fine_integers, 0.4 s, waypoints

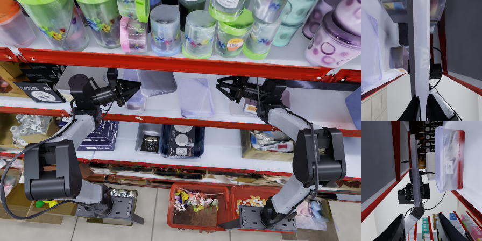R 423 -93 148, 24 97 -1, -2 -1 -100, 31. L 377 206 163, 45 -89 0, -3 -1 100, 9. Camera -81 37 743, 49 1 -87, 6 -100 3
42308,-9283,14835,-15700,2017,-1781,3072,37721,20634,16287,15471,3453,3909,859

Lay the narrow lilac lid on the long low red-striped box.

42313,-9284,14835,-15702,2004,-1766,3160,38742,9682,15375,15638,1123,1150,164
